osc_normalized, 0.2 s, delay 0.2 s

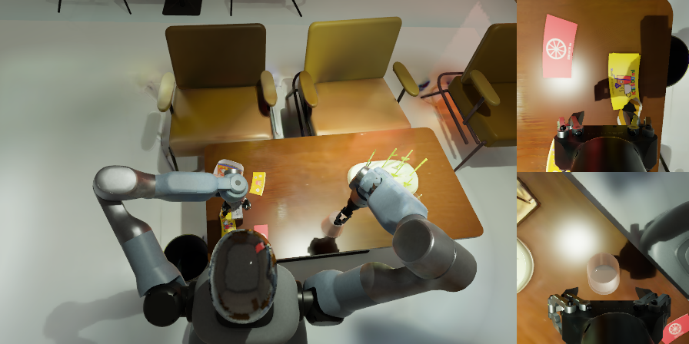R 330 -364 155, 6 8 -100, -77 64 0, 99. L 386 46 62, 14 1 -99, -10 100 -1, 69. Camera -95 -15 1231, 50 -2 -87, -1 -100 2

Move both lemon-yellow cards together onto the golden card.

[0.000, 0.000, 0.000, 0.000, 0.000, 0.000, -0.93, -0.065, 0.060, 0.011, 0.001, 0.012, 0.018, -0.36]
